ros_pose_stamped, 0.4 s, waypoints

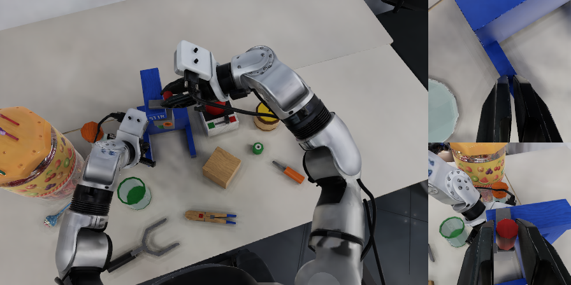R 378 -36 243, 27 87 -41, 95 -30 -1, 17. L 403 45 32, 41 -36 -84, -65 -76 1, 2. Camera 90 -20 680, 37 -14 -92, -35 -94 0
right_pose: {position: {x: 0.3776, y: -0.0363, z: 0.2425}, orientation: {x: -0.679, y: -0.492, z: -0.437, w: 0.324}}
right_gripper: {position: 0.0172}
left_pose: {position: {x: 0.4028, y: 0.0447, z: 0.0321}, orientation: {x: 0.899, y: -0.333, z: 0.265, w: 0.101}}
left_gripper: {position: 0.0024}

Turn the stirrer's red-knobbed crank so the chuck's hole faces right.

right_pose: {position: {x: 0.4053, y: -0.0307, z: 0.2416}, orientation: {x: -0.683, y: -0.495, z: -0.434, w: 0.317}}
right_gripper: {position: 0.0028}
left_pose: {position: {x: 0.3978, y: 0.0468, z: 0.0242}, orientation: {x: 0.904, y: -0.331, z: 0.252, w: 0.098}}
left_gripper: {position: 0.0019}
